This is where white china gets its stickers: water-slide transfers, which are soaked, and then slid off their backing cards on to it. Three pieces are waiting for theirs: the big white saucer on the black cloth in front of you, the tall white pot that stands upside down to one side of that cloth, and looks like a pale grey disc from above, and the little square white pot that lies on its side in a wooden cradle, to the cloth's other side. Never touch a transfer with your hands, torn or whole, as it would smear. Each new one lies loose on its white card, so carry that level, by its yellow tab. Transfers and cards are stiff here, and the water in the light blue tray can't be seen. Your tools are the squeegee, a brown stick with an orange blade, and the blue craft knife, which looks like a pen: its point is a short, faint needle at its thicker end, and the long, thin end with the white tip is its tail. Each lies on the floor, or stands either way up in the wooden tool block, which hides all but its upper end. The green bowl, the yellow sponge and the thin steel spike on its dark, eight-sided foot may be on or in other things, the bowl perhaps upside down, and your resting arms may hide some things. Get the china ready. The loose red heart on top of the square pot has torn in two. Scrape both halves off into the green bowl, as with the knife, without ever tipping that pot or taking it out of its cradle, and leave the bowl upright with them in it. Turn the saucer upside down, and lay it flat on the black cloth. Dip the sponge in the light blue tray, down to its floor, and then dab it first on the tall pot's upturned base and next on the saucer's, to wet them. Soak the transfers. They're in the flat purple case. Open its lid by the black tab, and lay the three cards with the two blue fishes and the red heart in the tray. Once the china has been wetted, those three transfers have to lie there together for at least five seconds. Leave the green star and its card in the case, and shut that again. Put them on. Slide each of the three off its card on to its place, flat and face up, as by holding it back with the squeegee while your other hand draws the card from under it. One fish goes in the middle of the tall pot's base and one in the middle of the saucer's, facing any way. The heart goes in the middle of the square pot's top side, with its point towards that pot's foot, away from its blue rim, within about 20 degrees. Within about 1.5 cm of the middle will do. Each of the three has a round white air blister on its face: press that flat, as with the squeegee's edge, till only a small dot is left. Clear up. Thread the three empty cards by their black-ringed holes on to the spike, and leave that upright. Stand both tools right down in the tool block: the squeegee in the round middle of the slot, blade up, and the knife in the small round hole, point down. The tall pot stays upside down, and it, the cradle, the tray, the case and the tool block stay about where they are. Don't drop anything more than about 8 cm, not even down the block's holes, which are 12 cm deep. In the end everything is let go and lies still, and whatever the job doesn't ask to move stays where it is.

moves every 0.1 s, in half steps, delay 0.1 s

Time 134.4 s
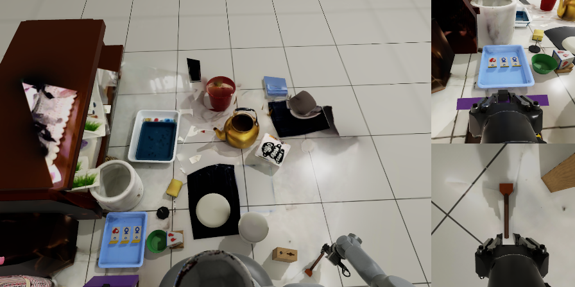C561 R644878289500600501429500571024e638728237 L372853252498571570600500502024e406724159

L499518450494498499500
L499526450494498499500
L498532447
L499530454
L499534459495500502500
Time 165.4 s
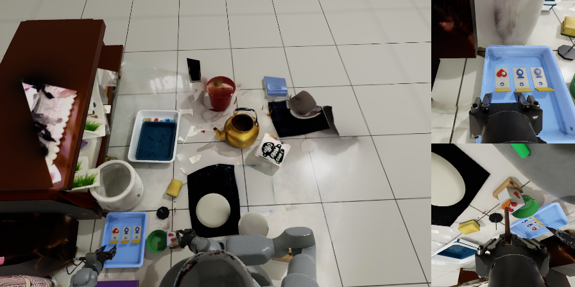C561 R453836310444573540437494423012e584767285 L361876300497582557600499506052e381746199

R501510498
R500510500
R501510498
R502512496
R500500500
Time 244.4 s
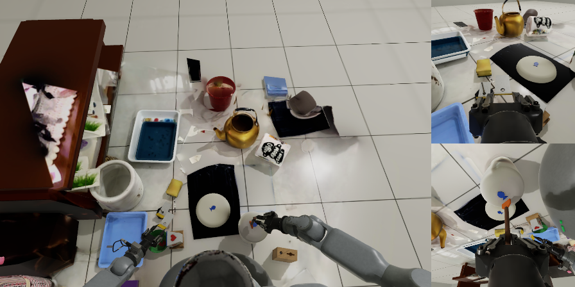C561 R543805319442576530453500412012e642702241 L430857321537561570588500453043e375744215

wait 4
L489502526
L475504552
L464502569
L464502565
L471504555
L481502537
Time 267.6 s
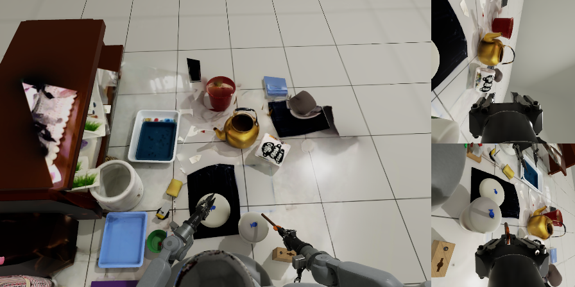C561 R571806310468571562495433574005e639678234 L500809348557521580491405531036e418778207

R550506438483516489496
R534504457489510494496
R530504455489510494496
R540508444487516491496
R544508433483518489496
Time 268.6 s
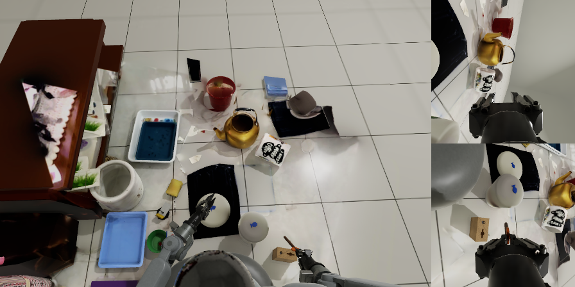C561 R590809285494587550506451587005e634664233 L500809348557521580491405531036e418778207

R521516455489510494496e500496518
R525520452489512492496
R521520450488512494496
R513516457490510497496
R512512468493506496496
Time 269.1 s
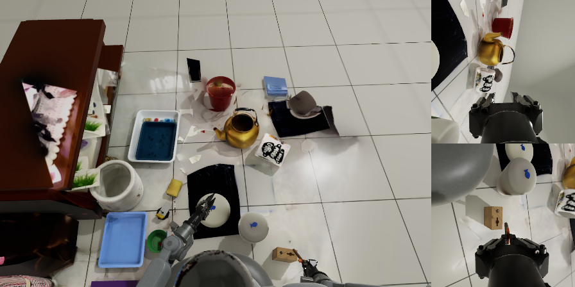C561 R596813275503590543512457590005e634665235 L500809348557521580491405531036e418778207

R508518475495504497496
R505520482
R504520484496504500496
R506518485
R504516488
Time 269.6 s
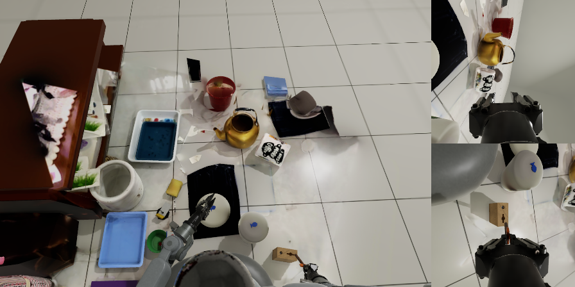C561 R597817272505591540514459590005e636669236 L500809348557521580491405531036e418778207

R506516489496502498496
R505516487
R503512490e504512513
R503506490e502504513
hold
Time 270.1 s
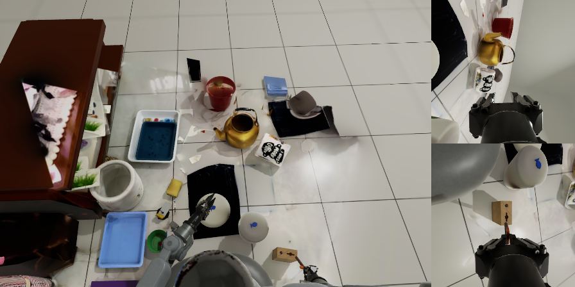C561 R598820270506592539514460591005e637672237 L500809348557521580491405531036e418778207

hold
hold
R497504501
R492506507
R492504507
R493504510
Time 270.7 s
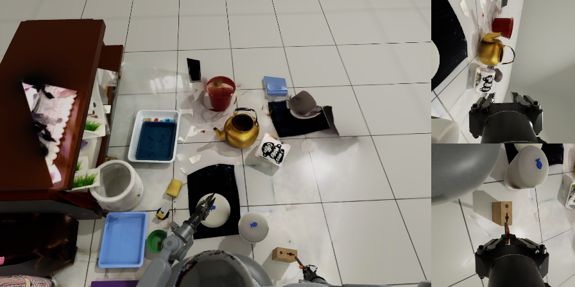C561 R597821271506592539514461591005e638673238 L500809348557521580491405531036e418778207

R491506509
R491504509
R491504509
R492506511
R491504509
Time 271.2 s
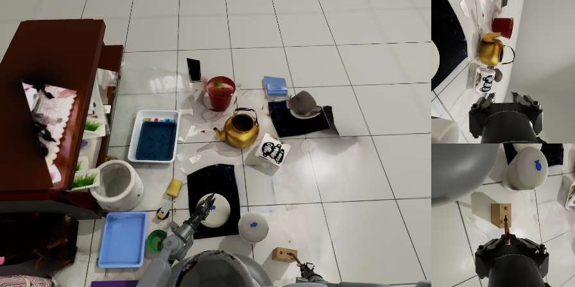C561 R595822273506592539514461591005e639676238 L500809348557521580491405531036e418778207

R493504510
R493506510
R493504510499498502496
R495506506e502506510
R499508506e502510513
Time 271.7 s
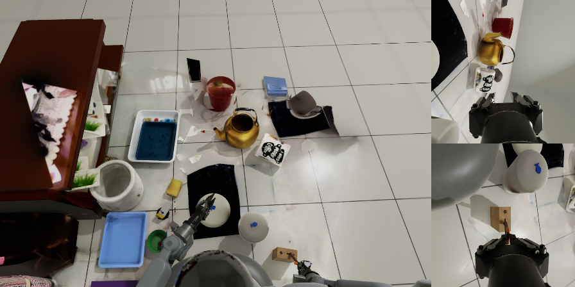C561 R593823275505592538514461591005e639679238 L500809348557521580491405531036e418778207

R499510502
R502510501497500501496
R504508505490500502496
R504502513486500502496
R502498513491500500496
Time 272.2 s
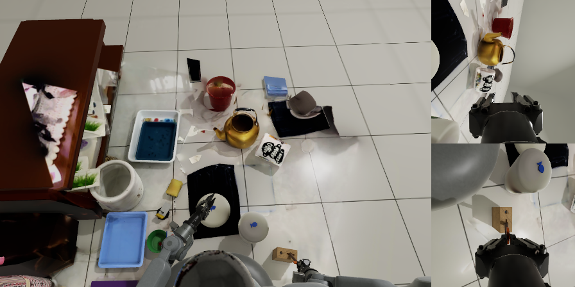C561 R593825276504595532514468594005e639679239 L500809348557521580491405531036e418778207

R502496513491500500496
R502498510487502502496
R503496515490500502496
R503496515490500502496
R503498515488500501496
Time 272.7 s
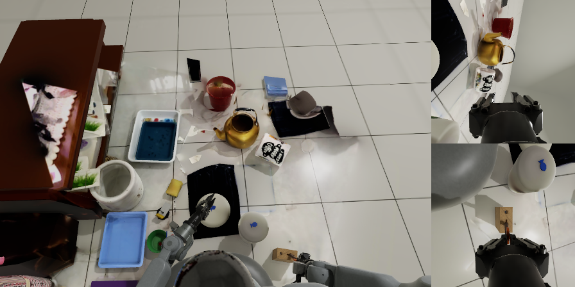C561 R593825279502597523514477596004e639678238 L500809348557521580491405531036e418778207

R503498515491500500496
R503498515493500501496e500502509
R502500513489500503496e500502509
R502500513490500502496
R503500515491500500496
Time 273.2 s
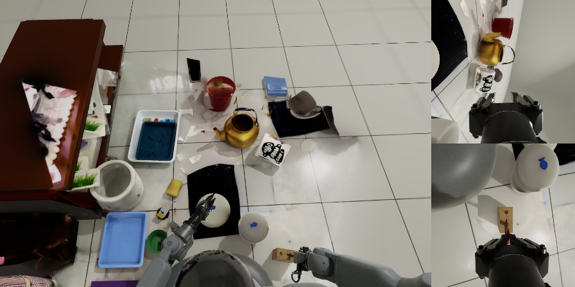C561 R594825282501599514514486598004e639679239 L500809348557521580491405531036e418778207

R502502513488500501496
R503502515492502503496
R503504515493502501496
R502506510490500502496
R501504512493500501496
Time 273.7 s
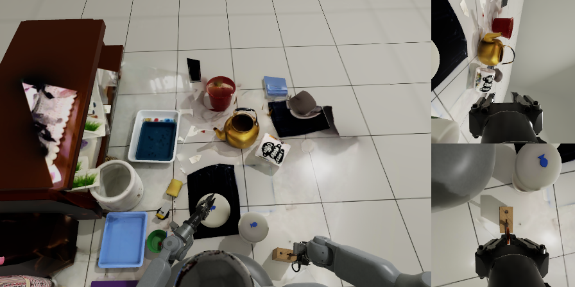C561 R594825285500600505515495599004e641685239 L500809348557521580491405531036e418778207

R502506513493500501496
R502510510492500503496
R502508510
R500510504
R499512502
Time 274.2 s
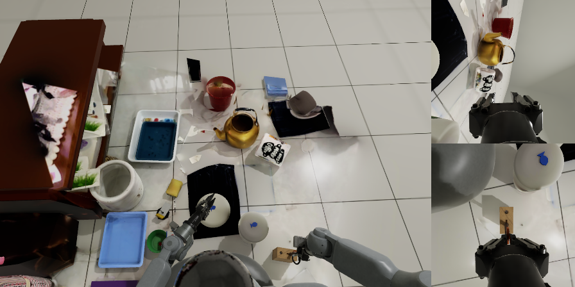C561 R595827287499600501515499599004e641689239 L500809348557521580491405531036e418778207

R501512498
R501508498
R501504498
hold
hold
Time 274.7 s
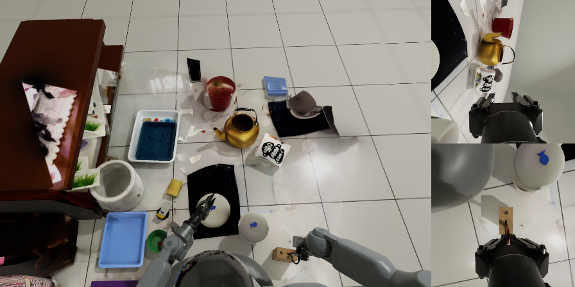C561 R595829287499600501515499599005e642693239 L500809348557521580491405531036e418778207

hold
R501526498
R501552498
R499568497
R497564496
R497546496
R499538497
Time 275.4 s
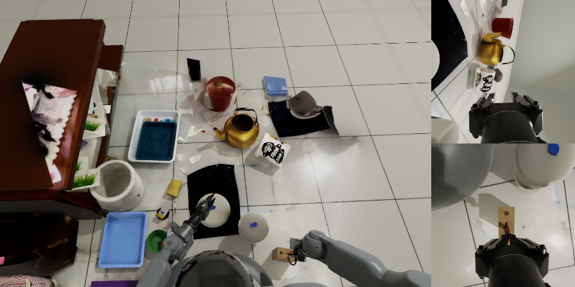C561 R594842287499600501514499599005e642704240 L500809348557521580491405531036e418778207

R501534498
R499532497
R498524499
R499520497
R499514497
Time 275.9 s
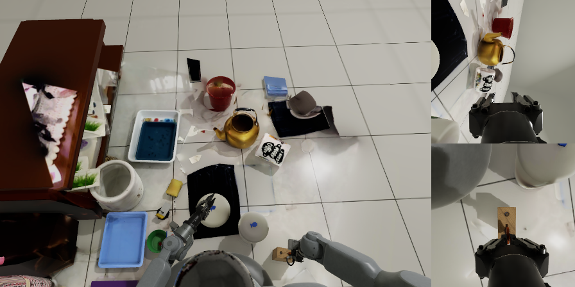C561 R595849287499600501515499599005e642710240 L500809348557521580491405531036e418778207

R499512497
R499514497
R499516497
R501516498
R501508498498500499516
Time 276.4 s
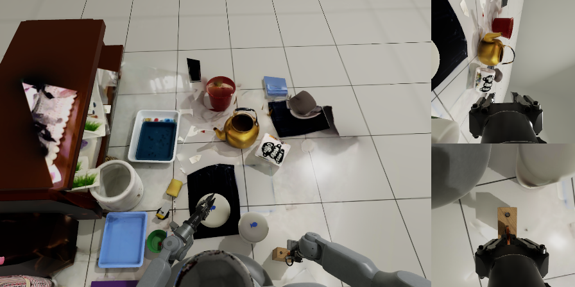C561 R595852287499600501515499599005e641713240 L500809348557521580491405531036e418778207

R501502498498500499516
R500500500500500500513
hold
hold
hold
